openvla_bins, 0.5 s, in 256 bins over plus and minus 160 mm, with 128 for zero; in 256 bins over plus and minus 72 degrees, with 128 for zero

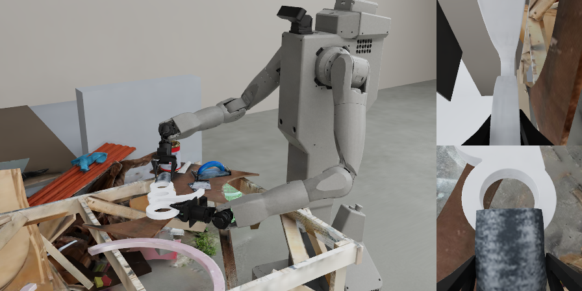R -240 135 1981, -2 96 -29, -100 -2 2, 64. L -174 242 1736, -92 -12 38, 2 94 33, 21. Camera 892, 0 -94 -34

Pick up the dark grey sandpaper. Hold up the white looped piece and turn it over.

128 130 119 128 128 128 123 128 128 129 128 128 128 0
